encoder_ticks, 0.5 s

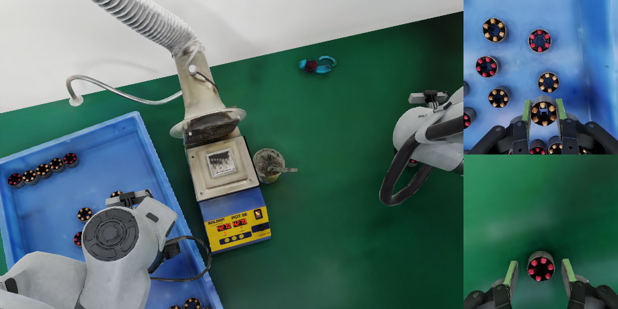R joints -16 29 -5 -126 16 164 -23, 544 -535 22, 17 -3 -99, -20 -98 0, 60. L joints -31 9 10 -149 11 168 -30, 453 137 72, 18 0 -98, 2 -100 0, 35. Camera 184 39 893, 49 -14 -86, -28 -96 0
1861,2376,1988,612,2234,3913,1787,60,1700,2151,2162,353,2173,3954,1707,35

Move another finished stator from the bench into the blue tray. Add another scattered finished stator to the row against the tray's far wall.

1861,2376,1988,612,2234,3913,1787,60,1824,2365,2140,692,2061,3821,1790,0
